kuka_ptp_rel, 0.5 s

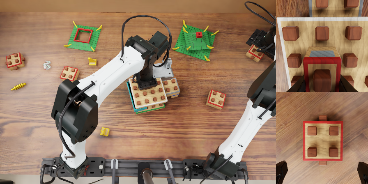R joints -25 139 125 -56 5 12, 495 -505 79, 28 -23 -93, -63 -78 0, 82. L joints -39 115 98 -70 3 38, 306 -7 121, 2 -9 -100, -97 -24 0, 31. Camera -7 14 837, 36 2 -93, 2 -100 -1

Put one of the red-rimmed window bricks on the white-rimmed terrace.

R: GRIP(82.8)
L: PTP_REL {A1 -0.08, A2 -3.06, A3 1.38, A4 0.21, A5 0.33, A6 -0.39}
L: GRIP(48.6)
